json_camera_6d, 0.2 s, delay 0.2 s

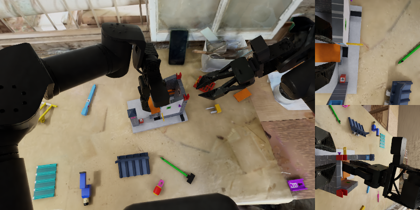R 145 -46 597, -85 38 36, -24 -89 39, 24. L -10 14 698, 7 60 80, -96 26 -12, 38. Camera 718, 0 -40 -91
{"right": {"position": [0.145, -0.046, 0.597], "rotation": [-0.472, -0.243, -0.848, -0.237, -0.891, 0.387], "gripper": 0.024}, "left": {"position": [-0.010, 0.014, 0.698], "rotation": [0.280, 0.754, -0.594, -0.957, 0.264, -0.117], "gripper": 0.038}}

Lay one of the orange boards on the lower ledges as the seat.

{"right": {"position": [0.145, -0.046, 0.598], "rotation": [-0.471, -0.242, -0.848, -0.237, -0.891, 0.386], "gripper": 0.024}, "left": {"position": [-0.008, 0.013, 0.698], "rotation": [0.230, 0.767, -0.599, -0.972, 0.215, -0.097], "gripper": 0.023}}
